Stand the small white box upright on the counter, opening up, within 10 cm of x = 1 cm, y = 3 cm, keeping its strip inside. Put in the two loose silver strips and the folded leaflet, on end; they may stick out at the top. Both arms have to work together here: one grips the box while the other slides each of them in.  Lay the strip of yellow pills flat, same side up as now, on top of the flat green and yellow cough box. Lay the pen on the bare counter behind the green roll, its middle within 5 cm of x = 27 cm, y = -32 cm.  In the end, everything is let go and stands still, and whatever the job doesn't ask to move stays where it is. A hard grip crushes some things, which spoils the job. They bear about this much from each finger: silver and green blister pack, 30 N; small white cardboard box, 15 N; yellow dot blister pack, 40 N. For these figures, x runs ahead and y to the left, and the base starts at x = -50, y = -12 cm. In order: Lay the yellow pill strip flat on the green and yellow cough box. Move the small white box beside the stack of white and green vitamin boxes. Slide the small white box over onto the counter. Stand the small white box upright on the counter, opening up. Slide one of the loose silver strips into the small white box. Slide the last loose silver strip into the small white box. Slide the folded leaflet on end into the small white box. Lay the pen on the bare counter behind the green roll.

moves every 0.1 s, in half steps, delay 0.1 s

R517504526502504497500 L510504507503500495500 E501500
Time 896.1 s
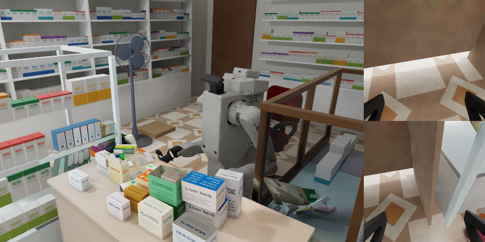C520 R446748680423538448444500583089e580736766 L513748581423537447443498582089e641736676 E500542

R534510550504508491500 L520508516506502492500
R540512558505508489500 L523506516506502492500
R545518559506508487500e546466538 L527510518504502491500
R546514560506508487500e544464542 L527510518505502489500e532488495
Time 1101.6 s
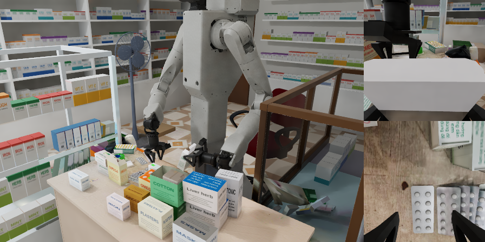C520 R465686593513599489439500421060e468616706 L506671589413506550550500587069e612617637 E500566

R504510501
R506506502
R506502502
R506502502
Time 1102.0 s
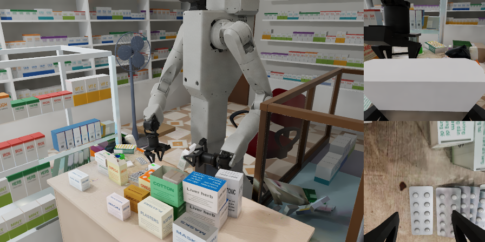C520 R465687593513599489439499421060e468616705 L506671589413506550550500587069e612617637 E500566

R504502501
R504502501
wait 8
R502522501
R502542501
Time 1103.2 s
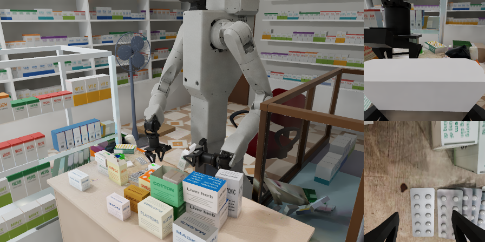C520 R466688593512599489439499421060e469617705 L506671589413506550550500587069e612617637 E500566

R507550504
R508530505
R504520501
R502518497
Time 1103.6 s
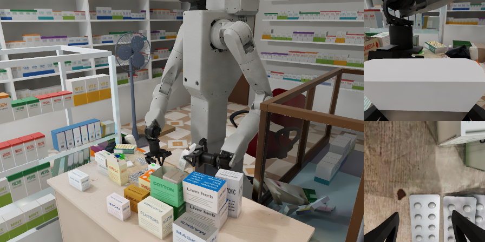C520 R466697594512599490439499421060e472618704 L506671589413506550550500587069e612617637 E500566

R503520495
R503518499
R502514501
R503512499
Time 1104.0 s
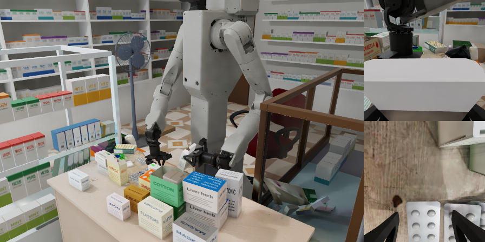C520 R466701594511599490439499421060e473618702 L506671589413506550550500587069e612617637 E500566

R504510498
R504510498
R504512501
R502510504
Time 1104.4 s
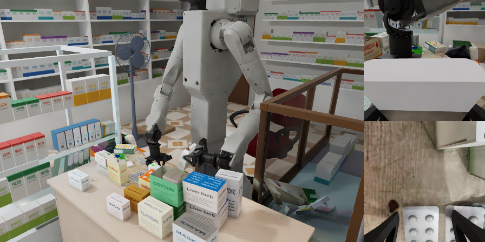C520 R466702592511599488439497421060e474618701 L506671589413506550550500587069e612617637 E500566

R503508507
R503508509
R503506509
R503506509
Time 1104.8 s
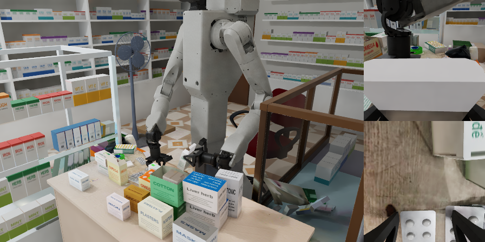C520 R467702591511599488439497421060e474618701 L506671589413506550550500587069e612617637 E500566

R503506509
R503506509
R503506509
R502506508
R503504507
R502506508
R502506508
R502504508
R502506508
R502506508
R501492506
R501478506
R502480511
R498486511
R499488509
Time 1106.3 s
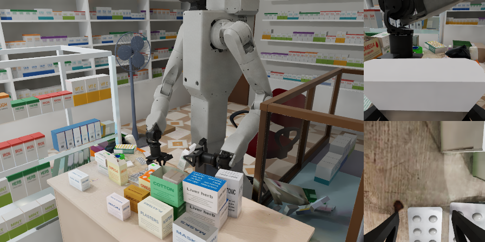C520 R467701594512599489440499420061e474618703 L506671589413506550550500587069e612617637 E500566

R500490507
R498490503
R498490499
R498490496
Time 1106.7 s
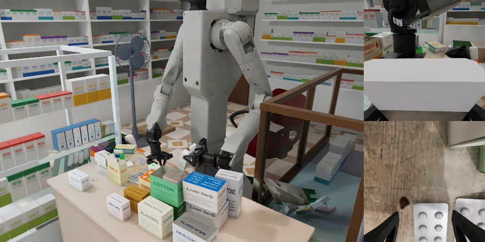C520 R467701595512599489439499420061e474618704 L506671589413506550550500587069e612617637 E500566

R498490496
R499490494
R498490496
R498490496
R498490496
R498492496
R498492496
R498492496
R498492496
R498492496
R498494496
R498498496
R498506496
R498508496
R498512496
R501504496
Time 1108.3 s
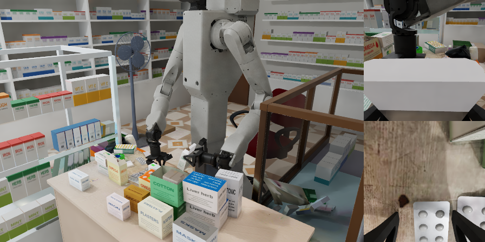C520 R467702596512599490439499421061e474618704 L506671589413506550550500587069e612617637 E500566

R502500494
R502500494
R502500494
R502500494
R502500494
R502500494
R502500494
R502500494
R502500494
R502500494
R502500494
R502498494
R502500494500500500495
R502500494499500502495
R502498494499500502490
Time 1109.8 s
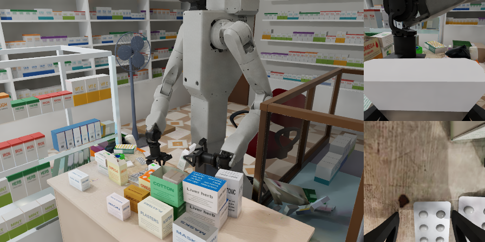C520 R467703596513599491439501421059e474618704 L506671589413506550550500587069e612617637 E500566

R500498493496500502490
R498498492496500502490
R497498491496500502490
R495498490496500502490
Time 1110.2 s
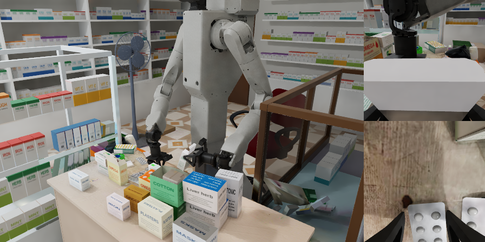C520 R467703597514599492439503421043e474618704 L506671589413506550550500587069e612617637 E500566

R496498488495500504492
R493498488495500504493
R495498490495500504495
R496498488495500504495
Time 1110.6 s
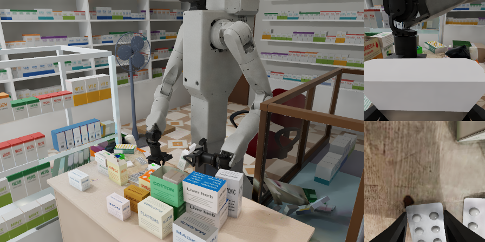C520 R468703597514599493439503421042e474618704 L506671589413506550550500587069e612617637 E500566

R499468487493500500505
R503440488491498496500
R513420492487498487500
R513418494486498481500
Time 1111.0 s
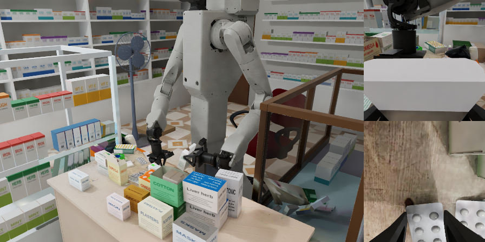C520 R470696594516598488440500420042e473618706 L506671589413506550550500587069e612617637 E500566

R504442501490498486500
R512446503489498483500
R523436498485498476500
R524440499485496479500
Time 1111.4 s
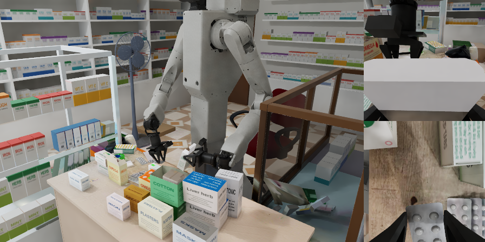C520 R473684593528594479441500419042e472618710 L506671589413506550550500587069e612617637 E500566

R517440499486496481500
R523432498486496477500
R519440500489498481500
R521440497486498481500 L497500501e503498492
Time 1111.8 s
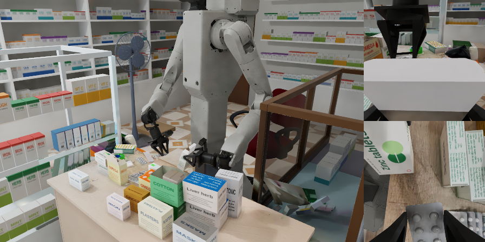C520 R477672593543586471443501418042e473619714 L506671589413506550550500587069e612617637 E500566

R528434497485496479500 L492500502501500503500e497500491
R525440498487496480500 L491500503502500504500
R528440497488498482500 L483502503505500508500
R535436494488498482500 L472502506505500510500
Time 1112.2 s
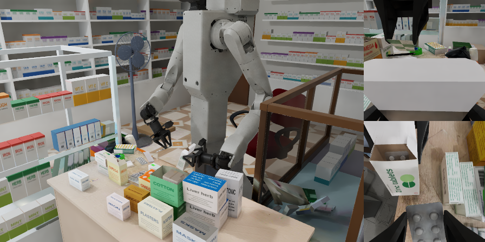C520 R483660592555575464444501417042e475620717 L505672590413503550550500587069e611618636 E500566

R542434494488496482500 L467504507505500510500
R543436492488496482500 L463504509507500512500
R543432490486496481500 L463506509507500514500
R545430489486496481500 L462506511507500514500e468510484
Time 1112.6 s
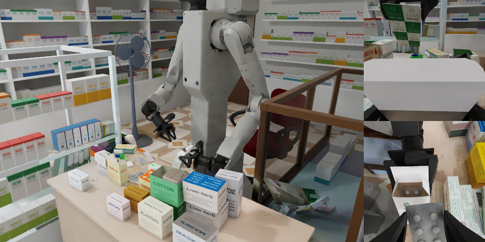C520 R490650591563566460446501416042e478621718 L500673591413495550550500587069e606620635 E500566

R549434487487496480500 L462504511507500512500e470508480
R552440486487498480500 L467506510505502510500
R548448486488498482500 L473504501505500510500
R545468486488498485500 L482500495503498507500
